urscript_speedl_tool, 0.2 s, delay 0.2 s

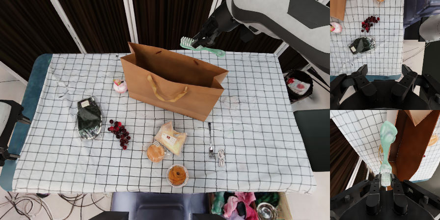R 122 483 444, -51 86 9, -26 -5 -97, 21. L -371 487 106, -1 100 -1, -4 -1 -100, 85. Camera 840, 2 93 37, 100 -3 0

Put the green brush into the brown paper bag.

speedl(in_tool([-0.038, 0.039, 0.040, 0.00, 0.00, 0.00]), a=5) # right
rq_move(254) # right
speedl(in_tool([0.000, 0.000, 0.000, 0.00, 0.00, 0.00]), a=5) # left
rq_move(0) # left
